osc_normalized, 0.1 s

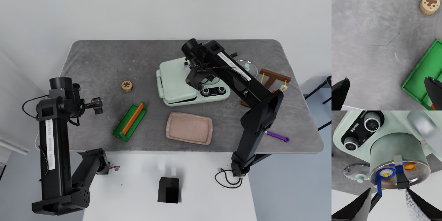R 378 -159 230, 50 -30 -81, 59 80 7, 40. L 181 339 219, 48 10 -87, 21 -98 1, 88. Camera -177 5 860, 49 2 -87, 2 -100 -1

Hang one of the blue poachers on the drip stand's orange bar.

[0.040, 0.017, -0.018, -0.066, -0.031, 0.054, 0.09, 0.000, 0.000, 0.000, 0.000, 0.000, 0.000, -1.00]
